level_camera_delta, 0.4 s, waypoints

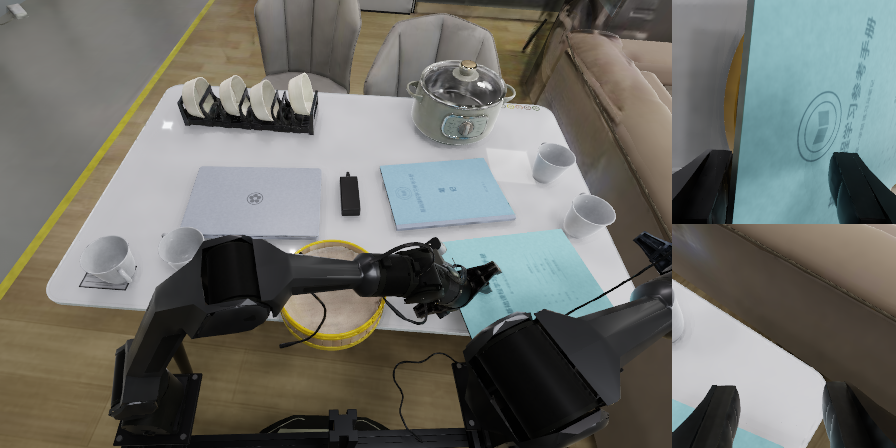R 541 480 268, 63 65 42, 55 0 -84, 40. L 257 611 299, 63 74 23, 71 -67 22, 46. Camera 695, 1 80 60, 100 -2 0

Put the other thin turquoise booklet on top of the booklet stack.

R500500500500500500499 L512425505506500477479
